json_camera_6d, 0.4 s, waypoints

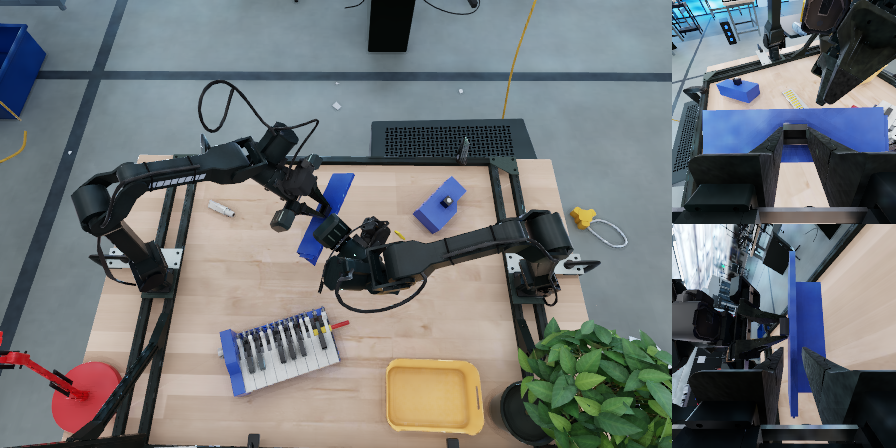R -5 16 891, -46 -49 74, 55 50 67, 21. L -32 -33 925, 77 50 41, -38 86 -34, 26. Camera 1013, -2 -42 -91
{"right": {"position": [-0.005, 0.016, 0.891], "rotation": [0.699, -0.714, -0.044, 0.551, 0.499, 0.669], "gripper": 0.021}, "left": {"position": [-0.032, -0.033, 0.925], "rotation": [0.522, -0.107, -0.846, -0.378, 0.861, -0.342], "gripper": 0.026}}

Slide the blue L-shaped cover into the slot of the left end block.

{"right": {"position": [0.009, 0.031, 0.867], "rotation": [0.699, -0.713, -0.045, 0.551, 0.499, 0.669], "gripper": 0.055}, "left": {"position": [-0.032, -0.033, 0.924], "rotation": [0.522, -0.108, -0.846, -0.377, 0.861, -0.342], "gripper": 0.015}}
